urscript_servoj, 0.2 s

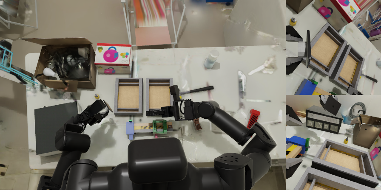R joints -27 -46 53 -101 -102 43 -1, 340 -12 151, 9 86 -50, 29 -50 -81, 65. L joints 20 35 2 -142 -17 54 -56, 353 227 202, 49 -43 -76, -80 -58 -19, 32. Camera 36 23 1308, 33 0 -94, -3 -100 -1
servoj([-0.4717, -0.8008, 0.9169, -1.7706, -1.7845, 0.7442, -0.0113]) # right
rq_move(99) # right
servoj([0.3502, 0.6135, 0.0348, -2.4790, -0.3038, 0.9507, -0.9738]) # left
rq_move(179) # left

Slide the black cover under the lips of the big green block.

servoj([-0.5429, -0.7817, 0.9486, -1.7693, -1.7318, 0.8245, -0.0287]) # right
rq_move(98) # right
servoj([0.3706, 0.6245, 0.0904, -2.4985, -0.2590, 0.9937, -0.9650]) # left
rq_move(255) # left
